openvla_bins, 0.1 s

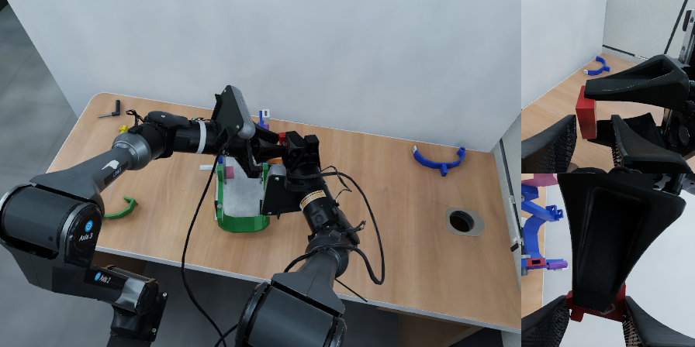R 55 -53 765, -29 -72 63, 12 -68 -72, 44. L 30 -54 759, 89 6 44, 27 72 -64, 30. Camera 807, 1 -57 -82

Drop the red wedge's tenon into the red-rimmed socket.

128 128 128 128 128 128 0 129 128 128 128 128 128 84
